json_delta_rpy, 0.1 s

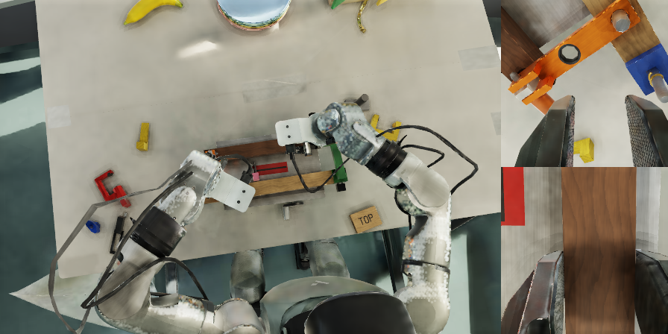R 338 -15 83, -2 42 -91, 100 5 1, 30. L 259 175 166, 7 5 -100, -84 53 -3, 23. Camera 176 101 833, 16 -2 -99, -10 -99 0

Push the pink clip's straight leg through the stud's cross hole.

{"right": {"grip": 0.00}, "left": {"position": {"x": -3.4, "y": -4.6, "z": -0.9}, "rotation": {"roll": 0.4, "pitch": 0.2, "yaw": -3.6}, "grip": 0.30}}
